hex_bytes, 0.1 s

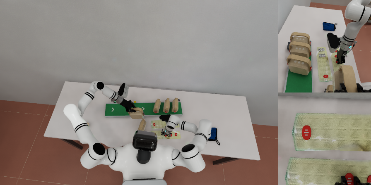R 199 1384 363, 1 100 1, 100 -1 6, 17. L -56 1076 467, 65 75 -14, -9 -11 -99, 22. Camera 1398, -2 87 49, 100 2 0

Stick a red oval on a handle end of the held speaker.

7FF8037B6800800800D73800800800800800800FFF
